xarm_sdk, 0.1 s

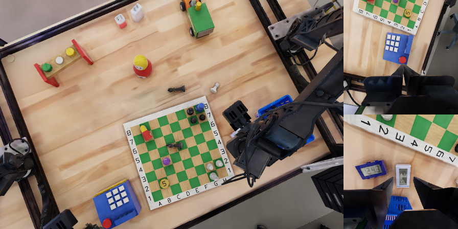R -189 -190 35, 1 0 -100, 97 22 1, 43. L -247 280 140, 5 -16 -99, -97 -24 -1, 0. Camera -115 16 704, 10 -5 -99, -42 -91 0
right.set_servo_cartesian([-189.4, -190.1, 34.5, 179.5, 0.2, 103.0])
right.set_gripper_position(459)
left.set_servo_cartesian([-246.8, 279.9, 140.0, -179.4, -9.9, -76.2])
left.set_gripper_position(0)

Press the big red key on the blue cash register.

right.set_servo_cartesian([-163.7, -191.7, 57.7, 179.7, 0.7, 107.1])
left.set_servo_cartesian([-248.0, 276.2, 119.4, -179.3, -9.9, -76.3])
